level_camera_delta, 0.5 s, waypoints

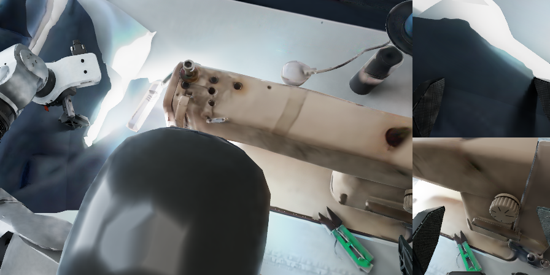R 287 569 97, -13 28 95, 99 5 12, 82. L -224 728 370, 28 95 16, 32 6 -95, 81. Camera 763, 0 92 38, 100 0 0

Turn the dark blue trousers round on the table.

R500500500500500500500 L526514478494505497501
